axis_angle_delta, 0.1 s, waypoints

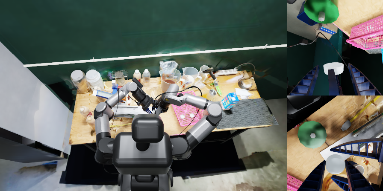R 325 -100 246, -1 33 -94, 51 82 28, 38. L 325 -96 244, -45 -64 -62, 86 -50 -11, 60. Camera -181 -18 1344, 51 1 -86, -1 -100 -2

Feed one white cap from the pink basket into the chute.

right position: 0.0 -0.1 0.0; rotation: 0.90 -0.42 0.13 0.4; gripper: 2.3
left position: 0.0 0.0 0.0; rotation: 0.72 -0.34 0.60 0.4; gripper: 2.2
